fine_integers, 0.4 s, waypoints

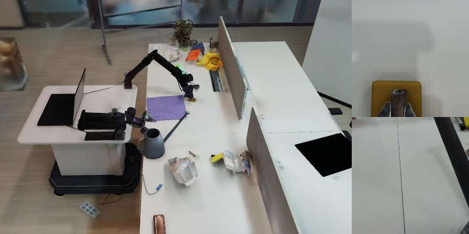R 238 -309 100, 95 -5 -30, -8 -99 -8, 88. L 532 113 22, 50 -18 -84, -34 -94 0, 11. Camera 355 -2011 1601, 2 77 -64, 100 -2 0
23798,-30901,9970,-25119,1719,-18397,8796,53164,11283,2172,28856,-5111,8386,1146

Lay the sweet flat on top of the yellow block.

23753,-31045,10355,-25388,1507,-18243,8124,53325,11166,2413,28766,-5108,8480,3230
